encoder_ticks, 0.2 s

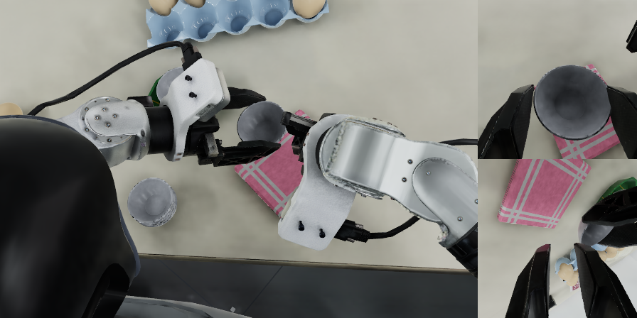R joints -35 -59 21 -35 -32 -24 70, 251 -83 106, 41 42 -81, 14 85 51, 19. L joints -47 40 -29 -21 -39 53 -22, 283 -25 88, 33 -79 -51, -92 -39 0, 56. Camera -17 -195 727, 36 27 -89, 12 -96 -24
1645,1372,2290,1653,1687,1780,2847,19,1519,2501,1713,1808,1608,2646,1803,56

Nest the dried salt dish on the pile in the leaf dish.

1643,1372,2288,1650,1693,1787,2854,20,1566,2561,1812,1859,1593,2621,1796,45
